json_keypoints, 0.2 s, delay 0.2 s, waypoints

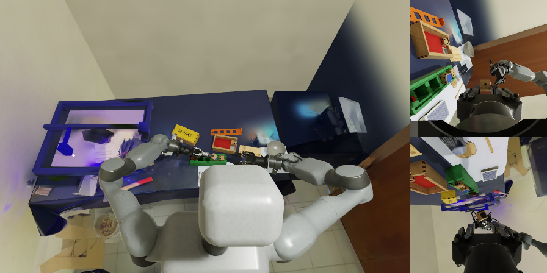R 451 -112 190, 20 96 -19, -96 23 15, 45. L 472 -9 172, -16 -97 -19, -26 -15 95, 28. Camera -87 24 1347, 50 0 -86, -1 -100 -1
{"right": {"points": [426.3, -227.5, 211.8, 481.8, -119.6, 184.5, 419.3, -104.5, 194.5]}, "left": {"points": [490.7, 107.7, 195.5, 465.7, -12.1, 195.0, 478.2, -5.0, 149.7]}}

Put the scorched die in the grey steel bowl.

{"right": {"points": [354.1, -200.7, 257.7, 427.9, -104.1, 231.5, 369.2, -78.3, 242.1]}, "left": {"points": [438.8, 115.4, 210.2, 437.6, -4.7, 219.3, 436.4, -4.5, 199.3]}}
